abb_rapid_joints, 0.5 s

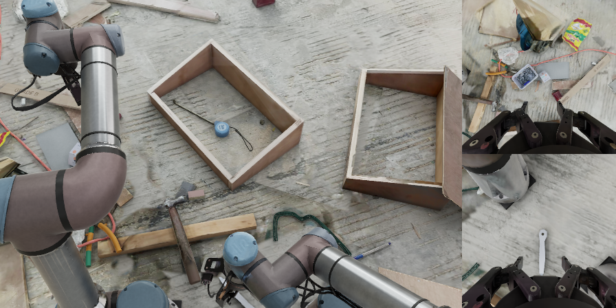R joints 131 -120 151 -121 -90 -4, 81 6 68, 0 0 -100, -71 71 0, 88. L joints 101 -76 73 -87 -89 70, 562 480 336, 0 0 -100, 86 51 0, 69. Camera -289 24 1305, 56 1 -83, 1 -100 0
T_ROB_R: MoveAbsJ [131.1,-120.0,151.0,-120.6,-90.0,-3.5], vmax, fine, tool0;
T_ROB_R: g_MoveTo 87.6;
T_ROB_L: MoveAbsJ [100.7,-75.7,72.6,-87.1,-89.5,70.1], vmax, fine, tool0;
T_ROB_L: g_MoveTo 68.9;

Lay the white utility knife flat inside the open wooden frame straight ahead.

T_ROB_R: MoveAbsJ [131.4,-116.7,153.7,-126.7,-90.0,-3.7], vmax, fine, tool0;
T_ROB_R: g_MoveTo 47.6;
T_ROB_L: g_MoveTo 69.4;
